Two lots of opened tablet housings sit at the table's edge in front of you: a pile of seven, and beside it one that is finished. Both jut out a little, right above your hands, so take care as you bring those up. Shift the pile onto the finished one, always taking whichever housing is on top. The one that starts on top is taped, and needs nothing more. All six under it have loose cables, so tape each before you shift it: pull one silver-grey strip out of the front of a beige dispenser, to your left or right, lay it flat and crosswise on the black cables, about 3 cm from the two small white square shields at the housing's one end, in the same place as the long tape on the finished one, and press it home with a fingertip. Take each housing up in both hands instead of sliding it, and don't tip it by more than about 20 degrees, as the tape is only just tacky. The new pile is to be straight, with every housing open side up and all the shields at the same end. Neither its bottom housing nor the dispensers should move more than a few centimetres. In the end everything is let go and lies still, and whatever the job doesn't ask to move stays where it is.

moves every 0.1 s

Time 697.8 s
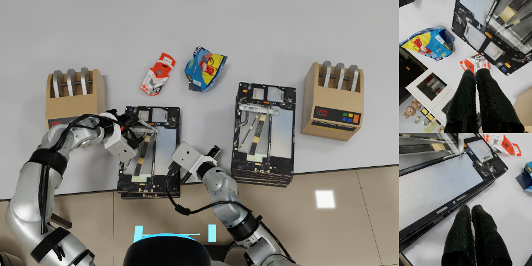C567 R489717333452553569562465570000e534701265 L461700346546571553422561485001e429652281

L505503499508524508500e508506509
L499511500505514503500
L496518501503507500500
L491521502
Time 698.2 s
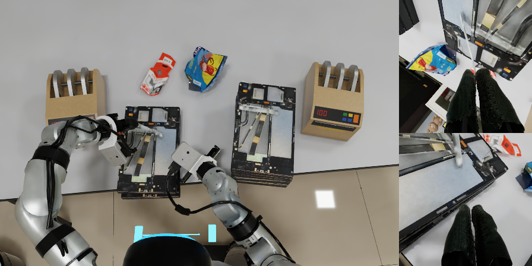C567 R489717333452553569562465570000e534701265 L460705345551572547418557502001e430654283

L488524503
L484524504
L482525504
L483521504
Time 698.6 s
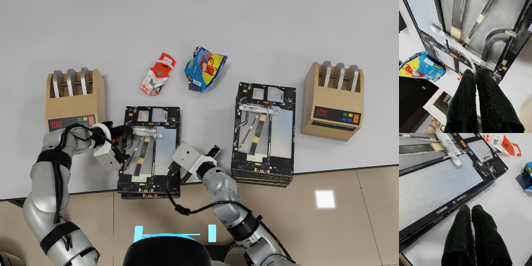C567 R489717333452553569562465570000e534701265 L454717345552571547419558503001e431661285

L485517504
L490508504
L494501503
L497501501
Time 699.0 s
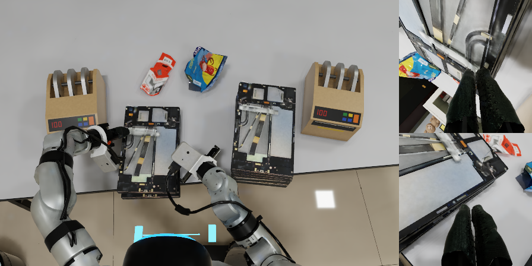C567 R489717333452553569562465570000e534701265 L452719346553570548419559504001e433664286

L498501500
L498501501
L498501500
L498501500
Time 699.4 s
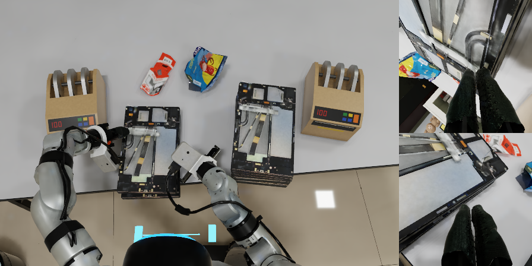C567 R489717333452553569562465570000e534701265 L451719346553570548419559504001e433664286

hold
hold
hold
L502490500
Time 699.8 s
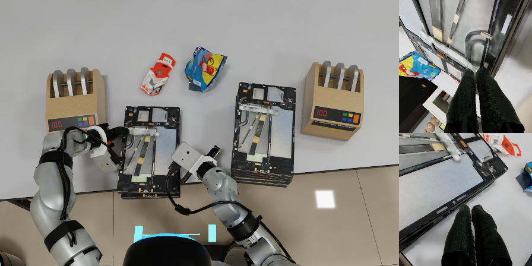C567 R489717333452553569562465570000e534701265 L451719346553570548420559503001e433664286

L506480500499499501500
L515471500500499499500
L525467501501500497500
L530467501501501496500
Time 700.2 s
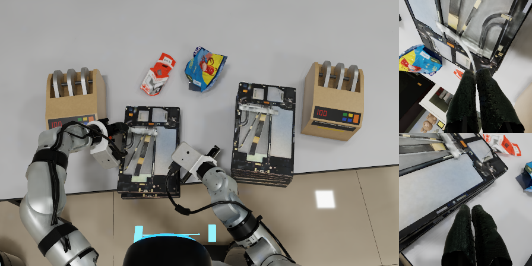C567 R489717333452553569562465570000e534701265 L453712346548572549417556500001e430658284

L532467502502501496500
L526478501502501496500
L519489502502500496500
L506504503502501497500
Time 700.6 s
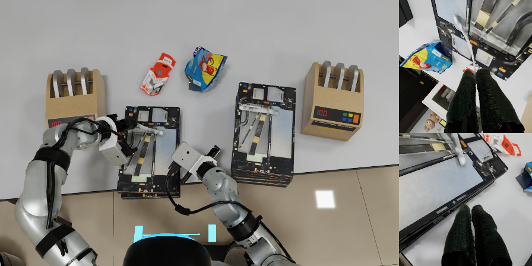C567 R489717333452553569562465570000e534701265 L458707346549572550418557499001e430656283

L496514503502501497500
L488521503502502498500
L485522504
L486518504
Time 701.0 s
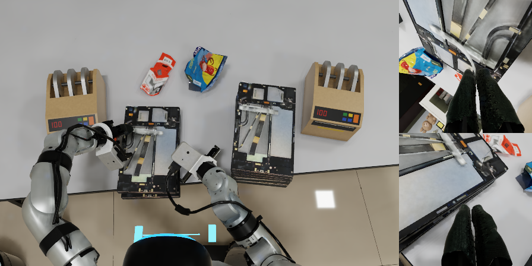C567 R489717333452553569562465570000e534701265 L455715346550571550418558499001e431660284

L488514504
L493506503
L498500503
L501499502
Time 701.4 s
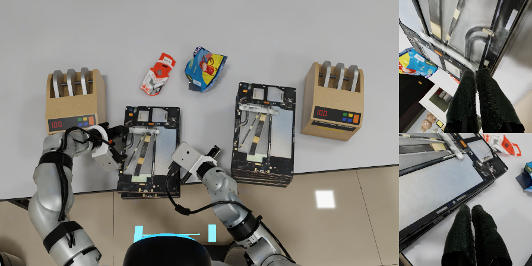C567 R489717333452553569562465570000e534701265 L451719347551570551419559500001e432664285

L502499501
L502499501
L502499500
L502499500
L502499500
L502499500
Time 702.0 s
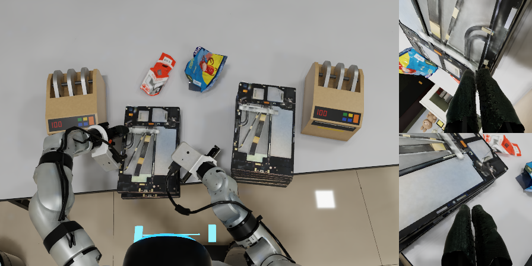C567 R489717333452553569562465570000e534701265 L451719347551570551419558501001e432664286

L502499500
L502499500
hold
hold
hold
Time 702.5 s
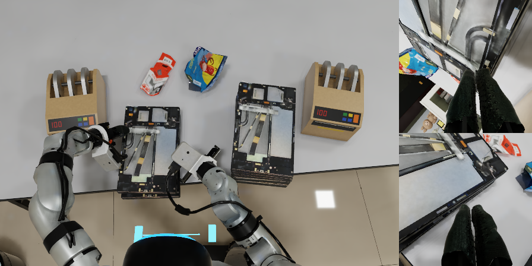C567 R489717333452553569562465570000e534701265 L451719347551570551419558501001e432664286

hold
hold
L500498500499500499529
L500496500499500500529
L497498500499499501519
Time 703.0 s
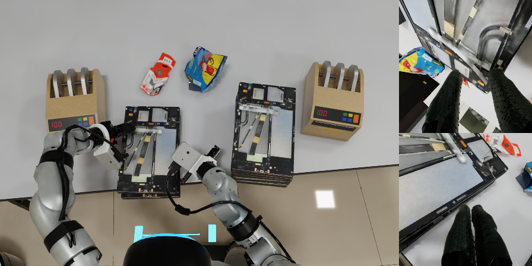C567 R489717333452553569562465570000e534701265 L454717347554568550421561502026e432663286

L493503500500498503500
L494503500
L494503500
L494503500
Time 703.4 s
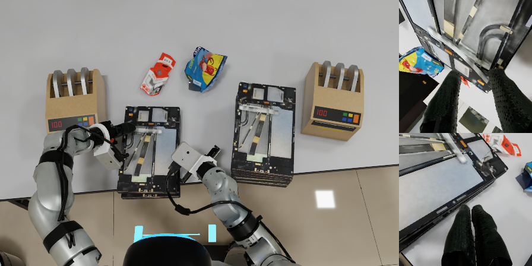C567 R489717333452553569562465570000e534701265 L454717347554568550421561502027e432663285

L494503500
L488498500503496502500
L482493501507493501500
L490488501508491498500
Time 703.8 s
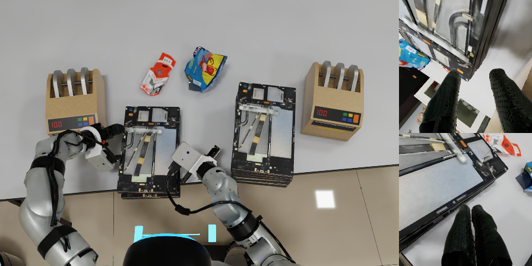C567 R489717333452553569562465570000e534701265 L445718347545569556417556497028e428662282

L509482505508492494500
L518483510508481491500
L524484513508471488500
L527486513508465484500
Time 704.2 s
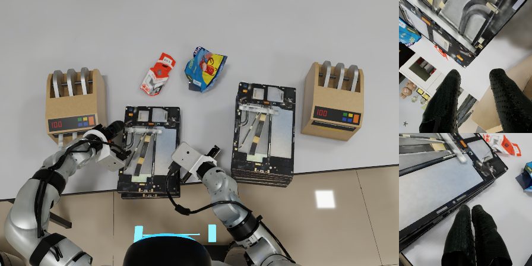C567 R489717333452553569562465570000e534701265 L447716349530563571424561479028e424662278

L526486513508463482500
L521486513506461480500
L518485512504460478500
L514485509501460475500
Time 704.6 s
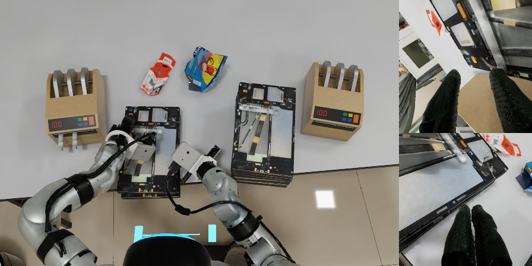C567 R489717333452553569562465570000e534701265 L453715352504558581455574449028e427668281

L510485506500461472500
L507486503498465468500e516518510
L506486501497468465500e511517505
L506484502498472462500
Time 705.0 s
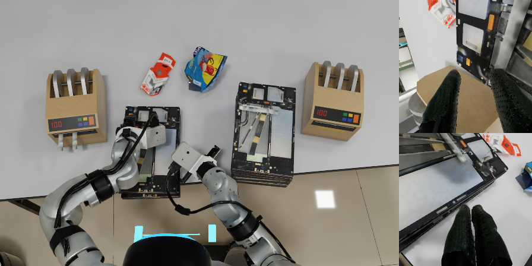C567 R489717333452553569562465570000e534701265 L455716351491565575501576435028e433674285

L505483502498474460500
L505487501499477458500
L507487501499478458500
L506488502500480461500
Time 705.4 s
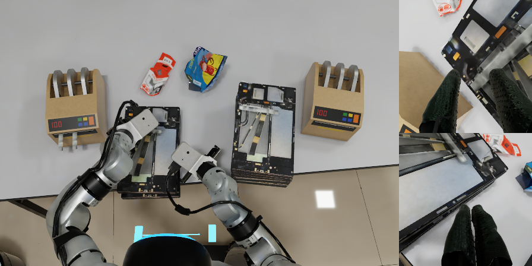C567 R489717333452553569562465570000e534701265 L456716349502575566560552439028e433680283

L505489502501482465500
L503491504503487475500
L503492505504490482500
L502493506505495491500
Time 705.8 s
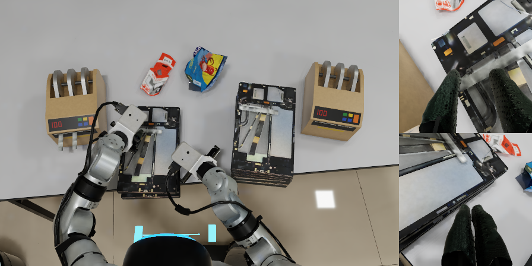C567 R489717333452553569562465570000e534701265 L457718348513575565581529449028e434686280

L502496506504498496500
L502496507505500499500
L502498506505500500500
L502500504504500500500
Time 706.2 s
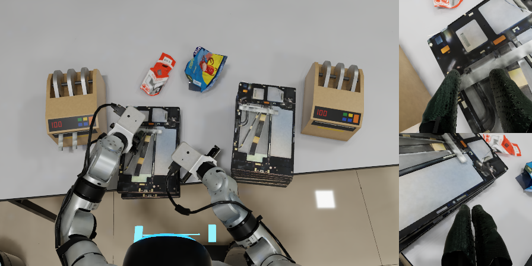C567 R489717333452553569562465570000e534701265 L457719348515575565583527451028e434687279

L502501503503500501500
L501505500501500501500
L501508498500499501500
L501510496499500501500
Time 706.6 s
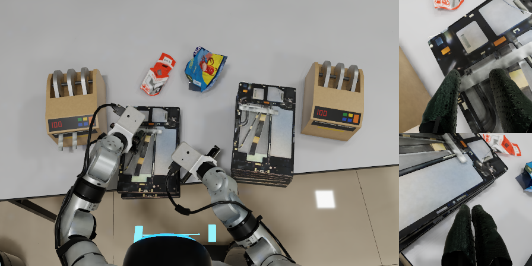C567 R489717333452553569562465570000e534701265 L457719348515574566583527450028e434687279

L501512495498499502500
L502514493497500502500
L500515493496499502500
L500515493496499502500
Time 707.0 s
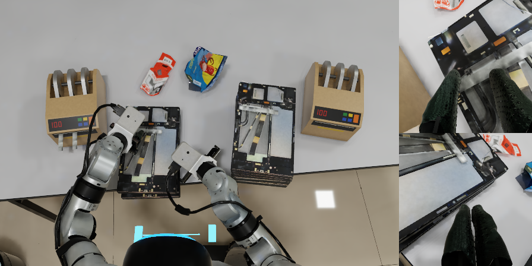C567 R489717333452553569562465570000e534701265 L457719348516574566583527450028e434687279

L500514493496499502500
L501514493497499502500
L501514493497499502500
L501507498500499502500
L501500502502500502500
L502495504503500501500
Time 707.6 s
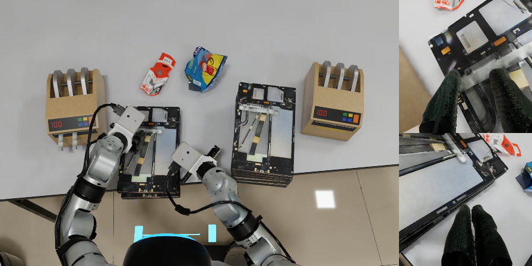C567 R489717333452553569562465570000e534701265 L457719348515574565583527450028e434687279

L503489505505500501500
L503486505505500501500
L502482504504499501500
L495482500507498494500
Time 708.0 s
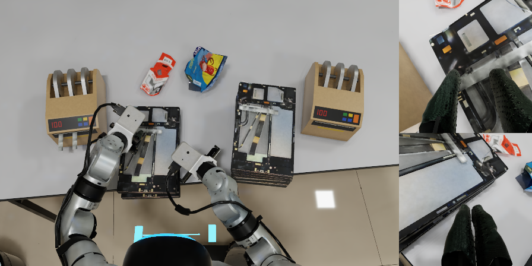C567 R489717333452553569562465570000e534701265 L456719347514575565583527451028e434688278

L489483496510498486500
L479486490516496476500
L473485487520493469500
L471484483520490469500
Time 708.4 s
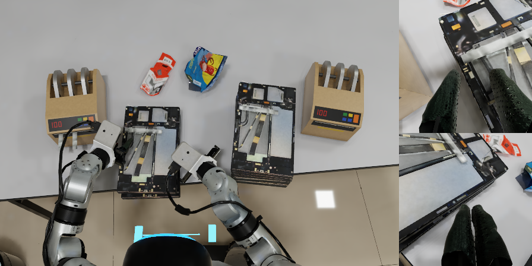C567 R489717333452553569562465570000e534701265 L449720341530560574591505458028e428694264

L470485481518487473500
L476487486514489481500
L482489492512491487500
L489489499509495494500
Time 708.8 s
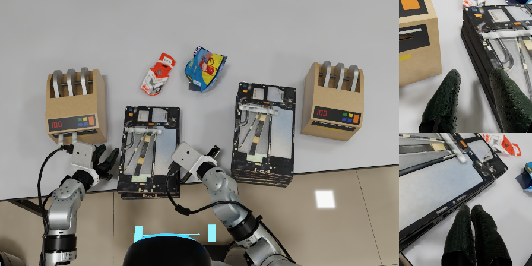C567 R489717333452553569562465570000e534701265 L442721335533546582594488469028e428699251

L495488503507497498500
L497489504505499500500
L499491503503499501500
L499491503503499501500
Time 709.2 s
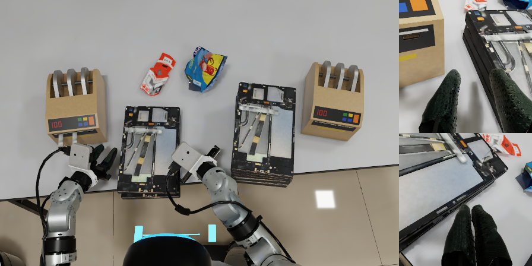C567 R489717333452553569562465570000e534701265 L441720335532543584595486471028e428700250

L499491503504499501500
L499492502503499501500
L499494501
hold
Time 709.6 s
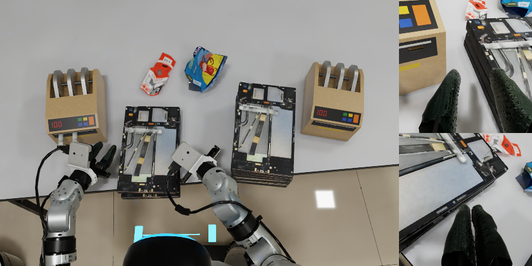C567 R489717333452553569562465570000e534701265 L441718336531540586595488471028e428700250

hold
hold
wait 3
R500509507 L501509506500503498500
R500518513 L501518512500506497500
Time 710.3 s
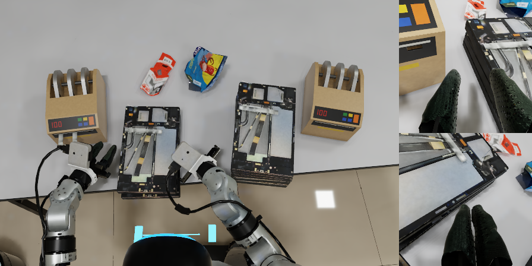C567 R490719334452554569562464570000e534701265 L441719337534540585594486469028e428700251

R500522513 L501524512500505498500
R498520509 L502526507499504499500
R495511504 L505516502
R493503502 L507507502
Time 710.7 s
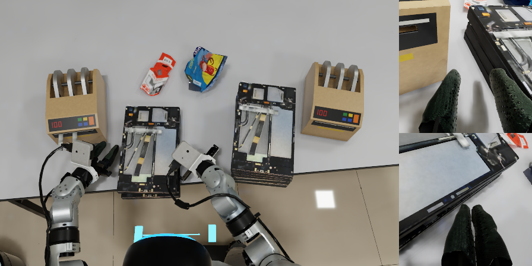C567 R489725336452554569562465570000e533701265 L441725339537540584593485466028e430700255

R488496500500498502500 L513501500500503500500
R483494498500497503500 L517499500500503499500
R482494496500496504500 L518499500500504498500
R480492495500494505500 L519499499500505496500
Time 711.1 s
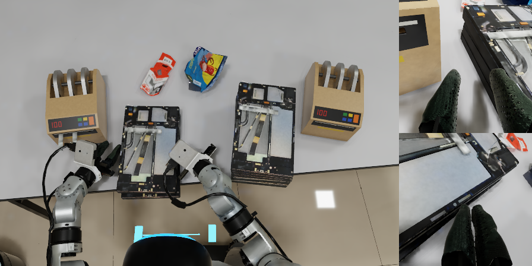C567 R487724337453553570563465569000e532701266 L442725339537540584593485466028e430701255

R481491495501494505500 L519498499501506496500
R481490495501494505500 L518497499501506496500
R482474495501494504500 L520480499502506496500
R484459495502494504500 L521463499502506496500
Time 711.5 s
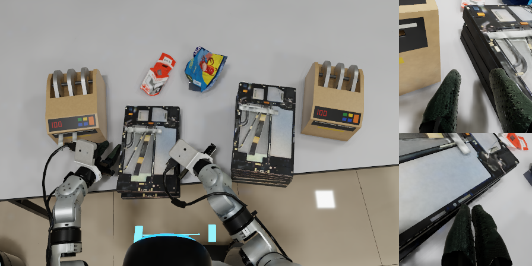C567 R488722337453554569563466570000e533700267 L443723339536541584593486467028e430700255

R498441496503494504500 L535444499503507495500
R511433496503494503500 L547436499503507495500
R528439497502495503500 L564441500502509495500
R537449497501495503500 L573450499501510495500
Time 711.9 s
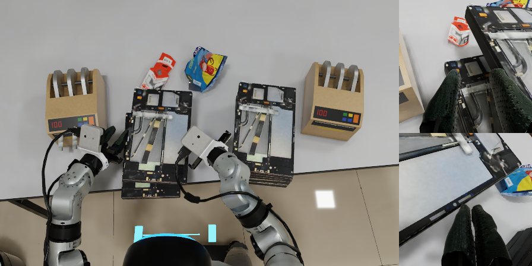C567 R498704338453554570563464569000e540697273 L454703342537538585593486466027e431699261

R544463498501496504500 L581467498500510495500
R546470500502496504500 L583478498500510497500
R549477501503496504500 L583486498500510498500
R551480503504495504500 L585489498501510499500
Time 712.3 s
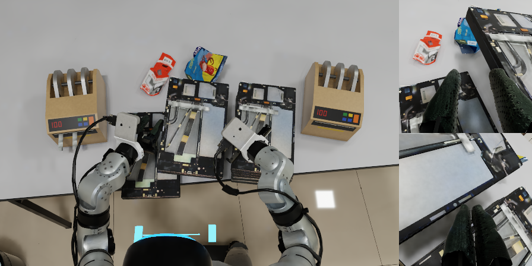C567 R521697338456554572565464567000e553693271 L476695344539536584592484464027e444700272

R552483504504495504500 L586492498501510499500
R553485506504495504500 L588494499501510499500
R554488507504496504500 L589496499501511499500
R556490507505497504500 L590497499502511499500
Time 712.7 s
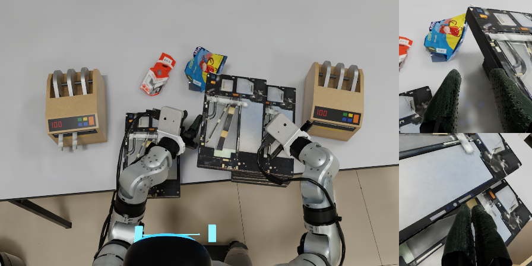C567 R541696340457553573566464566000e562690266 L496695346541536584591484462027e458700277

R554493507505497504500 L586499498503510499500
R530493504504496503500e509490500 L562497495503509499500e523490506
R529495504504496503500 L559497494503509499500
R515492503504496503500e504492504 L546493493503509498500e514490505
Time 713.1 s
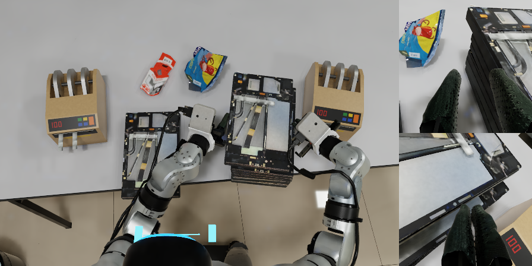C567 R560698342457552574567463565000e566686265 L515698349542537583591486460027e467697280

R516497504504498502500 L543497493503508497500
R502495502504497502500e500498502 L530494492503507497500e507496502
R506499503504498502500 L531496493504507497500
R499495502504498501500 L522493492504507498500
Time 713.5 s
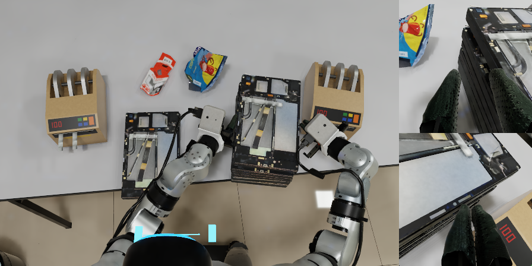C567 R563700342457551574567463565000e567685265 L519701349542538583591486460027e469696280

R494494502503499501500 L513491493504506498500
R492490502504499501500 L511487492504506498500
R495491502503499501500 L515487492503506498500
R498492501 L518488492502506497500
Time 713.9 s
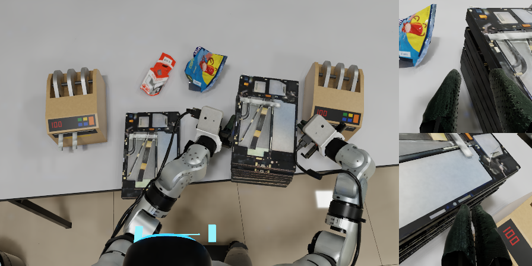C567 R562700342456551574567463564000e566686265 L517701349542537583591487460027e467696280

R498491501 L519489492502506497500
R498491501 L519488492503506497500
R498492502 L519488492503506497500
R498493501 L517489493502506498500
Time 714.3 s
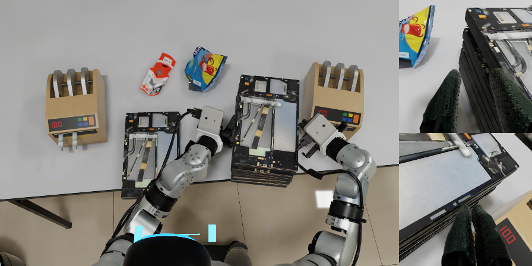C567 R563699342458550575568462563000e566686265 L518701349542536583591487460027e468696280

R496495501 L515491493502506498500
R495496500 L513494494501505498500
R494497500 L512495494501505498500
R494497500 L511496494501504498500
R494497501 L511496494500504498500
R494497500 L511496494500504498500
R494497500 L511496494500504498500
R493497500 L511496494500504498500
R493497500 L511496494500504498500
R493497500 L511496494500504498500
R493497500501497501500 L511496494500504498500
R493497501 L511496494500504498500
R493497500501497501500 L511496494500504498500
R493501501501496501500 L513499492500504498500
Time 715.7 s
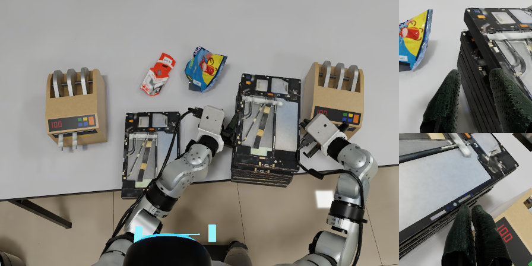C567 R563699342458550576568462563000e567686265 L519700349543535583590487459027e468696280

R492504501501495502500 L514502491500504498500
R493509501501496502500 L514506492501504498500
R492510501501496502500 L513508493501503498500
R492508501500496501500 L512508494500503499500
